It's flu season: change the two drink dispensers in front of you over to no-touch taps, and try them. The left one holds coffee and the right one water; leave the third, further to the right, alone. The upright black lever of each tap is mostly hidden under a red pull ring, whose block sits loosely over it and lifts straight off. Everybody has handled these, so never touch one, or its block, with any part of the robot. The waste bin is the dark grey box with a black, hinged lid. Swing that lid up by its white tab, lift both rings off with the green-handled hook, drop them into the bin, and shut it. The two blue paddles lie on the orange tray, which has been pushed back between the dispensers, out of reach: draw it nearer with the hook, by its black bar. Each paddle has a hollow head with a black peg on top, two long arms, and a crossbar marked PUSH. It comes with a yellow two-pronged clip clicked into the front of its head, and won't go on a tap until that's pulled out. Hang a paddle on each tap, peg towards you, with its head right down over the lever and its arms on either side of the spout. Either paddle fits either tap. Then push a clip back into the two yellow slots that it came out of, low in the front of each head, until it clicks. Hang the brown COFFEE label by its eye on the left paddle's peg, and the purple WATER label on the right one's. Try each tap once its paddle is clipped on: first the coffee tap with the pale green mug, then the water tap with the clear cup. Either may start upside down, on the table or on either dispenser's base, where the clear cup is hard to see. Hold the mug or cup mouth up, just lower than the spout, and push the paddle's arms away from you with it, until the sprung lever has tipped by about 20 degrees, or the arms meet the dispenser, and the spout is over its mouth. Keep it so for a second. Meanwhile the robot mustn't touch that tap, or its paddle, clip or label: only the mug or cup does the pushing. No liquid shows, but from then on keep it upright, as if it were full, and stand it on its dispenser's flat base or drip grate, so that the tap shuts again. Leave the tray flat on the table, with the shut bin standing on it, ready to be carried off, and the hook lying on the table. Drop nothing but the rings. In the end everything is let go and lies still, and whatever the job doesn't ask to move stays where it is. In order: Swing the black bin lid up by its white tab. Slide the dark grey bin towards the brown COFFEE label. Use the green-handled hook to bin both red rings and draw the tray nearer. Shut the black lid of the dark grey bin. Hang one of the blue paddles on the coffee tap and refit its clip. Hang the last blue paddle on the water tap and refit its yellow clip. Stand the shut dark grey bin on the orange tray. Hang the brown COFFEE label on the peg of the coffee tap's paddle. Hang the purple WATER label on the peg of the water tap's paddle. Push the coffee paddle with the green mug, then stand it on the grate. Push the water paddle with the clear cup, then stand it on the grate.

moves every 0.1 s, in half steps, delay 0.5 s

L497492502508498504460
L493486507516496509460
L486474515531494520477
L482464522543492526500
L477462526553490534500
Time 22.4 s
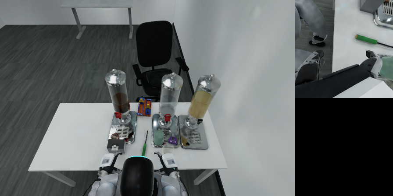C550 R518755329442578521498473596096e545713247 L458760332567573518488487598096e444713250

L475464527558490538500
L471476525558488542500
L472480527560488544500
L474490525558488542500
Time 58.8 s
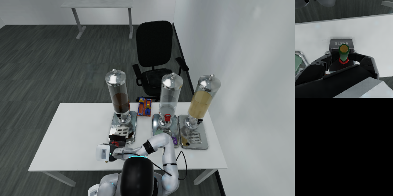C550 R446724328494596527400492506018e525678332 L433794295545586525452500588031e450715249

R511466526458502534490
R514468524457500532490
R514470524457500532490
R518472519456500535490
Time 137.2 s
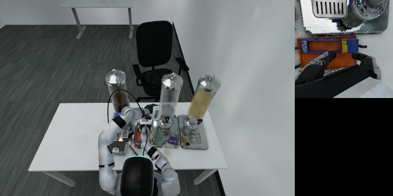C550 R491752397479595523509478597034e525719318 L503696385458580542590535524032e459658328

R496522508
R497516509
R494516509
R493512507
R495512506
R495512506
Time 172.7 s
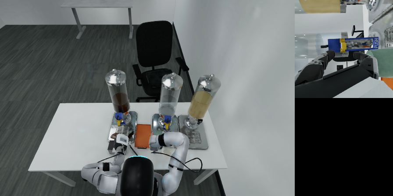C550 R532730370540509591493600493042e542664326 L459760359493600503508498600070e427713306

R489498491470502555500
R492502488471504557500 L501494502
R494506487471504557500 L501488502
R498510487471506557500 L503460501
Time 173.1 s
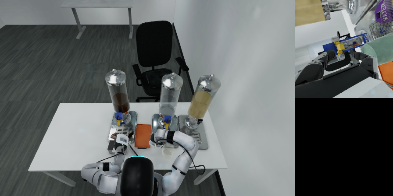C550 R532729369542534584468592479043e550661321 L458760359492600503508498600070e427712306

R501510487473508555500 L504432502
R502510489477510558500 L522426511506512501490
R503512491478514559500 L542436515504524502490
R503510491479516561500 L556460515502536506490
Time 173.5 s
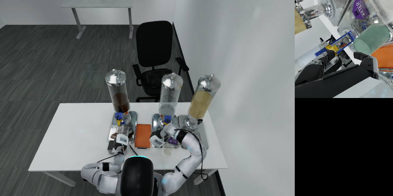C550 R531729367530561574439572466043e559663315 L458760359492600503508498600070e427712306

R503508493482518561500 L561478511498542508490
R508506497486524563500 L564490512500546510490
R510504500490528563500 L562494513500546510490
R511498505493530561500 L558496513502546511490
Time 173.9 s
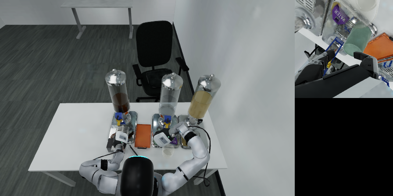C550 R533734363509581558417539460043e564669313 L459751359491600503511498599070e425708309

R510492510499532559500 L555498516502546511490
R507486514503528547500 L549500522503546508490
R507480517505524535500 L547500526502546506490
R511480516507526534500 L543500531499546503490
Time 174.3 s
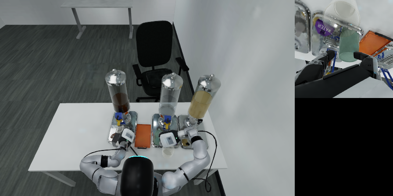C550 R535739360488588546405503468043e567678312 L469747362486599505534500594070e426704313

R516484513506534540500 L542496536497546499490
R525474519509542545500 L538496537497546495490
R528462527515546546500 L535498537495546493490e506484513
R532454529516552545500 L534498535493544490490e511490516
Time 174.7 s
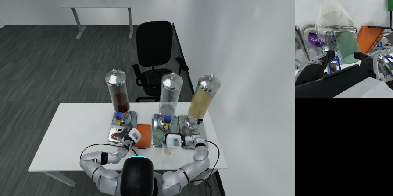C550 R537742359473585545404477484043e568686311 L477747363483598510556502583070e426701315

R534452528518554544500 L534496535495544489490
R533446526517556539500 L536494531494544487490
R533446526518558536500e514500439 L537498525494544487490
R537440525517562532500e513492438 L534504518492544488490
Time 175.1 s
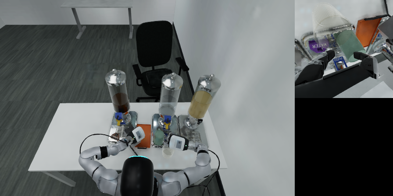C550 R540743358465579551410457504043e571693305 L484748368485598513580505560070e426695318

R532432529520562530500 L531506513492542488490
R530428530520554522500 L527504511493536490490
R528442522515546519500 L524500510494528492490
R522458514511532512500 L520494511497518492490
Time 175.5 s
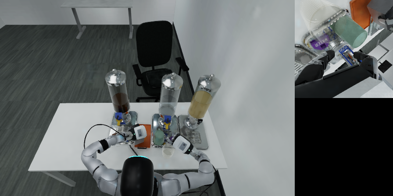C550 R545740361468568566426439527043e573695296 L489750372492599512593503536070e429694322

R518470509508524509500 L517490510499512491490
R511482505505514504500 L515482511500504490490
R508488502502508503500 L512480514502500492490
R504494499 L515476514502498492490
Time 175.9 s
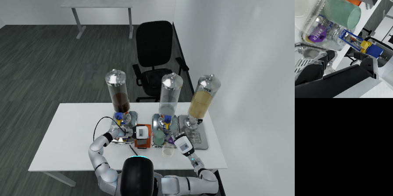C550 R550732364483559579448427543043e575694288 L493753372498600508600501510070e437693328

R503494498 L517476515503498491490
R503496498 L519476514503496491490
R503496498 L517478510502496492490
R502496499 L510484510501498494490
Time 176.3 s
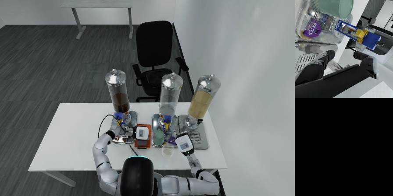C550 R552728365490555583456423546043e575693286 L494755372499600506600501501070e441694330

L506490505
L503496501
hold
hold
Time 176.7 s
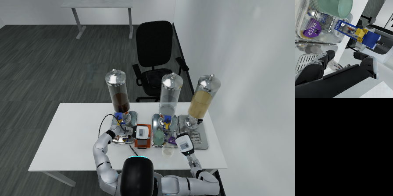C550 R553728365491555583458423547043e575693286 L494754372500600506600499502070e442693331

hold
L498510501
L498518501
L500522500
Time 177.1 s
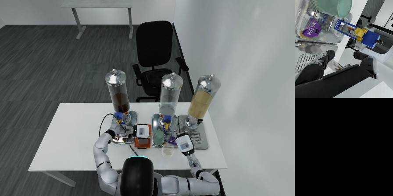C550 R553728365491555583458422547043e575693286 L496752373502600507600497502070e442693331

L496526498
L496520498
L496520498
L498522497
L498524497
L498520497
L498514497
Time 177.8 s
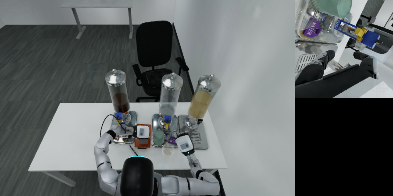C550 R553728365491555583458422547043e575693286 L496755374503600507600497503070e443694331

L497510495
L497508495
L497508495
L497508495
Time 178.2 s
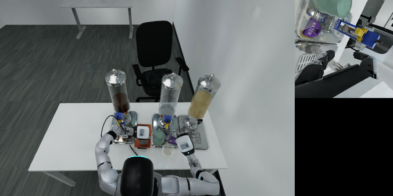C550 R553728365491555583458422547043e575693286 L496757374503600507600497503070e444695331

L498508497
L498504497
hold
hold
hold
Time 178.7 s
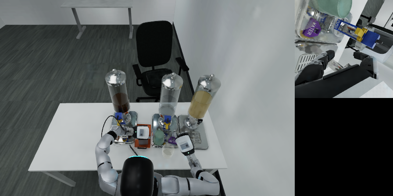C550 R553728365491555583458422547043e575693286 L496758374503600507600497503070e444696331

hold
hold
L500500500500498500526
L498500501500498500526
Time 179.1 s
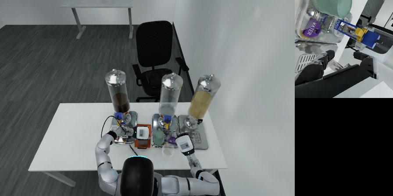C550 R553728365491555583458422547043e575693286 L495758374502600507600498502070e444696331

L501500502500498500520
L500502500500500500506
hold
hold
hold
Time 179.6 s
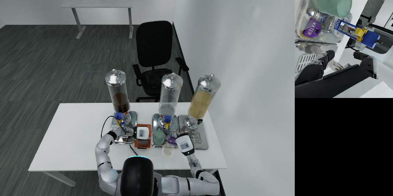C550 R553728365491555583458422547043e575693286 L495758374502600507600497503076e444696331

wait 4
L499484496
L501464494
L498440487497498495500
L501422480495496489500
L472450459484486470500
L449484440474480455500
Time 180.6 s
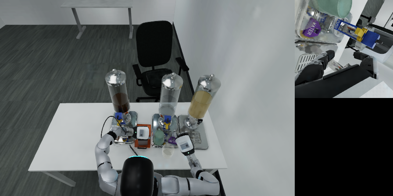C550 R553728365491555583458422547043e575693286 L495758374503600508600497503084e443695331

L420496444473472453500
L406486458477468460500
L393480475484464470500
L387484484487460477500
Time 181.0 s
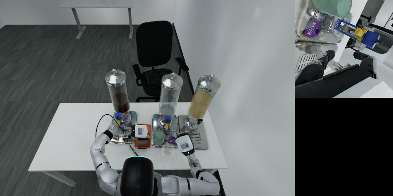C550 R553728365491555583458422547043e575693286 L493750372505600505600495506084e437692328

L379496501488452486500
L376508510488444489500
L387526530485434493500
L394540544485428496500
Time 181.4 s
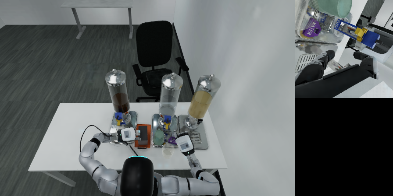C550 R553728365491555583458422547043e575693286 L476750362528596492593475526085e426693318

L412544570479426505500e503530493
L426542590474428511500
L447520595476442514500
L455506587476454519500
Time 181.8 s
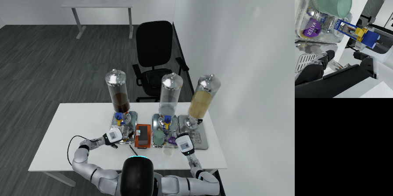C550 R553728365491555583458422547043e575693286 L457750362538592494579471554085e421693310

L464498561480470516500
L471498542485480513500
L476502519491488508500
L482502503493494505500
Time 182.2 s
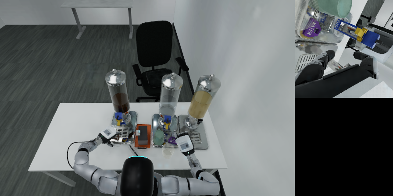C550 R553728365491555583458422547043e575693286 L445758374536593496553483583085e422697310

L486502497
L491500497
L492500498
L493500497
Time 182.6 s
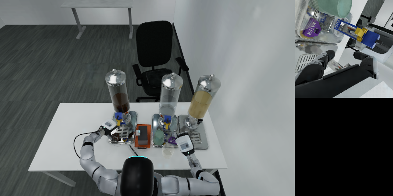C550 R553728365491555583458422547043e575693286 L441758385529595492540495592085e426698317

L492502498
hold
hold
hold
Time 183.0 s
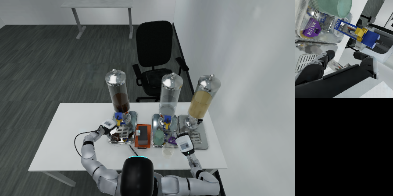C550 R553728365491555583458422547043e575693286 L440759386528596491539497592085e427698318

hold
L503508501503500505483
L506518498506500508483
L509528499505500511491
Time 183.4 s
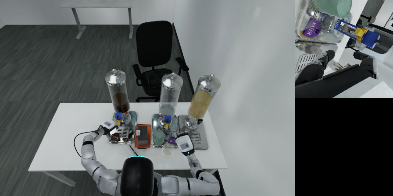C550 R553728365491555583458422547043e575693286 L439759385527596491538498592085e427698318

L513530498505502511500
L509524499504500509500
L508520497504502509500
L505518497504502509500
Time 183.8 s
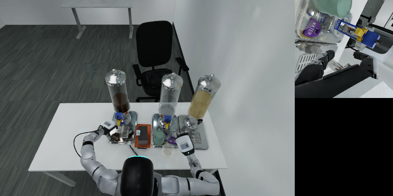C550 R553728365491555583458422547043e575693286 L439759385526596492538498593078e427698318

L501520497504502509500
L503520498503500508500
L503516498503502508500
L508514497502502506500
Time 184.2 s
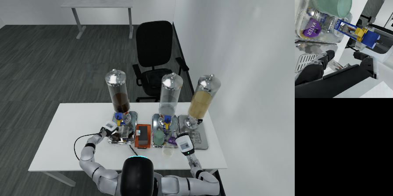C550 R553728365491555583458422547043e575693286 L441764385521598494537498593073e426700316

L507514495
L505510497
L502508496
L502506496
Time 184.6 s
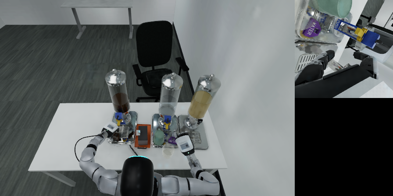C550 R553728365491555583458422547043e575693286 L441766385517598496537497593073e426701315

L502506496
L503506498
L502504499
L503502498
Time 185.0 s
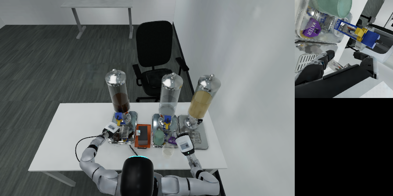C550 R553728365491555583458422547043e575693286 L442768385516599496537498593073e426701315

L503502498
hold
hold
hold
L502502499500500500460
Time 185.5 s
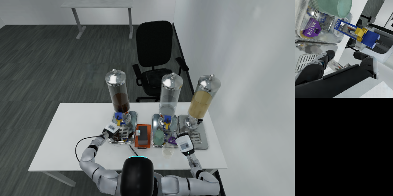C550 R553728365491555583458422547044e575693286 L441768385515599496538498593073e426701315

L502502499500500500460
L504498502503500501460
L505498504502500499460
L506500501502500499460
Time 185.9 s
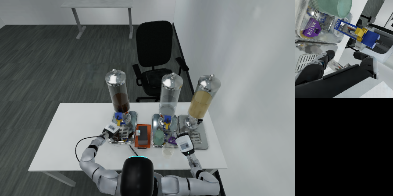C550 R553728365491555583458422547044e575693286 L442768385515599496538498592073e426701315

L500500500500500500460
hold
hold
hold
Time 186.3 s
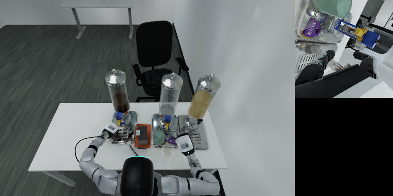C550 R553728365491555583458422547044e575693286 L441768384514599497538498592051e425701314

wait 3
L502482499
L502464499
L494452492518496497490
L486446490537490497490
L483442485559480493490
L492442481568474492490
L504414481574468490490
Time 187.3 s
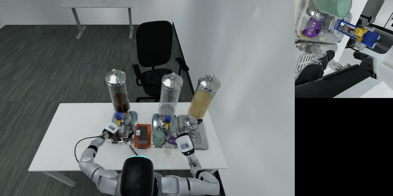C550 R553728365491555583458422547044e575693286 L441767384514599496539498592051e424701313

L509386484574464490490
L513356491568466492490
L518348495559470491490
L518344502554482490490
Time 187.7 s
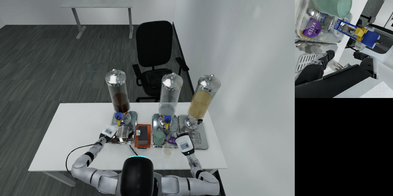C550 R553728365491555583458422547044e575693286 L439763378516598514531481593051e419699304

L520346508552492491490e500506478
L525350522550502492490e499504488
L531350534553508492490
L540380540544508497490
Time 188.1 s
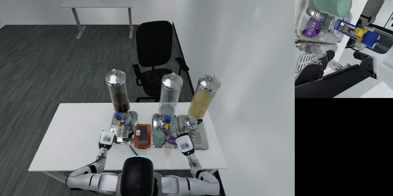C550 R553728365491555583458422547044e575693286 L440749373515585551509447585051e417702294

L548410537535506498490
L543446526521502502490
L530474516511498505490
L518488505505500507490
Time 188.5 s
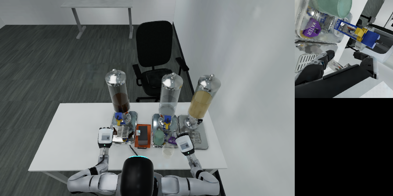C550 R553728365491555583458422547044e575693286 L443726375516567572500427568051e417703292

L510490500505500507490
L503490498505502504490
L503486498507502503490
L503484498507502503490
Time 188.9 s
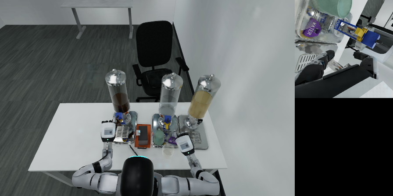C550 R553728365491555583458422547044e575693286 L450713381520553582498416554051e420707297

L503484498507500503490
L503486498
L503492498
L503498498
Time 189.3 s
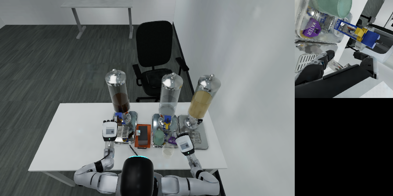C550 R553728365491555583458422547044e575693286 L451713382519554582499416555051e421708299

hold
hold
hold
hold
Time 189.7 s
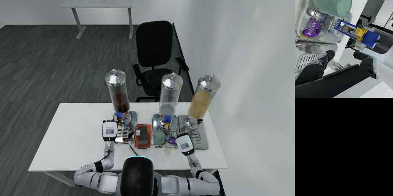C550 R553728365491555583458422547044e575693286 L451711382518552584500415552051e421708299

L496502505
L495504511
L493512517
L492520520
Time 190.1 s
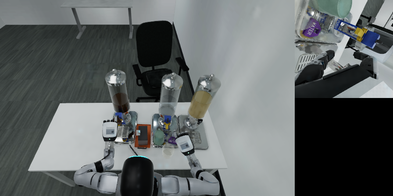C550 R553728365491555583458422547044e575693286 L452711382518551584501415552051e421708299

L496518519
L497514517
L496512515
L496512515
L497512517
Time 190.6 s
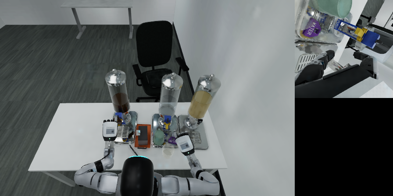C550 R553728365491555583458422547044e575693286 L452712383519551584501415552051e421708299

L496510515
L495506511
L496502508
L496498505
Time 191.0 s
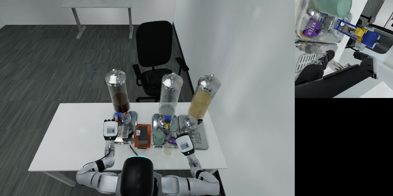C550 R553728365491555583458422547044e575693286 L452715385519551584501415552050e423710301

L496498505
L495500503
L495500503
L497498502
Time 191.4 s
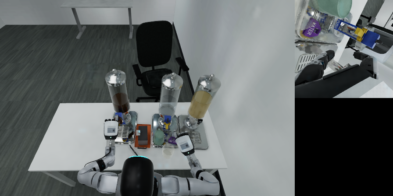C550 R553728365491555583458422547044e575693286 L452717387519552584501415552050e424711301

hold
hold
hold
R506508513496504505523 L500500500500500500522
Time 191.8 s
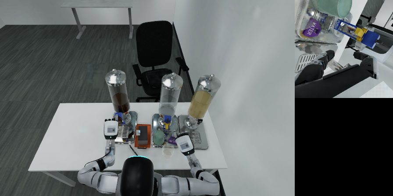C550 R553728365491555583458422547044e575693286 L451717387519551584501415552050e424711302

R510516525495510511523 L500500500500500500522
R521536548486520522513 L500500500498500501517
R530552564479528529500 L500500500500500500505
R538574573463530531500
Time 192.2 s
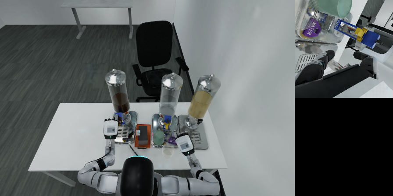C550 R553728365491555583458422547044e575693286 L451717388519551584501415552050e424711302

R543590570451530531500
R541592549441524531500 L497492482
R536590531436520534500 L495480465
R522570511439516542500 L496460445498502497500
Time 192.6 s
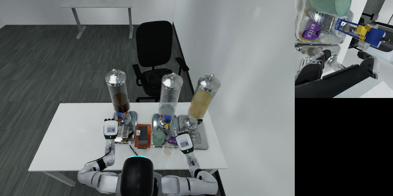C550 R554731369492557582465422551062e575696287 L451716388518551584501415552060e424711302

R511554502444514549500 L500444437497502495500
R495542489447514554500 L536442485484508480500
R491530487451514553500 L571448536472512463500
R487520485459514546500 L581470558466512461500
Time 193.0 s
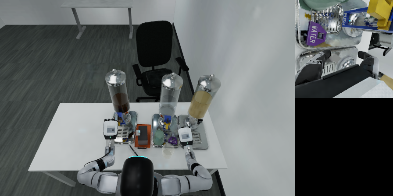C550 R561746380492578562492437577062e572702294 L451716386518552584501415553061e423710301

R484514484465510537500 L569500550463510467500
R485506489475508527500 L543512534471506479500e528506544
R488500494484504519500e499504498 L527510528478504486500e522508528
R495492503494504509500e499506498 L509500516491500494500
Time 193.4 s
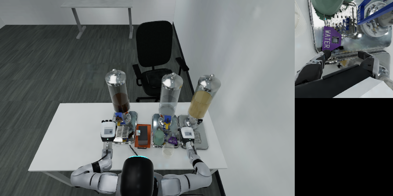C550 R562759378474591532513470595062e572701297 L453706381524554580497418557061e419704299

R500486510 L501490509
R502488511 L498492504
R497492507 L497492502
R498492508 L497492502
